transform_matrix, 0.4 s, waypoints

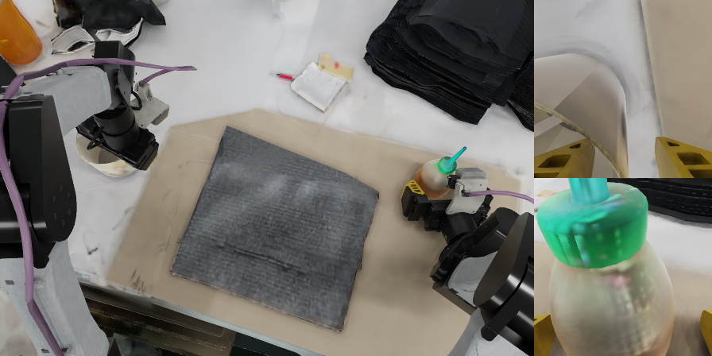R 490 -254 26, 88 32 -35, 33 -94 -3, 94. L 369 319 66, 1 12 -99, -20 -97 -12, 39. Camera 101 -26 777, 38 11 -92, 28 -96 0
right matrix: 0.344 0.332 0.878 0.490 0.092 -0.943 0.320 -0.254 0.935 -0.029 -0.355 0.026; gripper: 0.094
left matrix: 0.980 -0.200 0.012 0.369 -0.200 -0.972 0.122 0.319 -0.013 -0.122 -0.992 0.066; gripper: 0.039

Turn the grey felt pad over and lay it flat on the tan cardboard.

right matrix: 0.326 0.358 0.875 0.451 0.123 -0.934 0.336 -0.260 0.937 -0.002 -0.348 0.051
left matrix: 0.980 -0.200 0.012 0.368 -0.199 -0.972 0.122 0.315 -0.013 -0.122 -0.992 0.096; gripper: 0.040
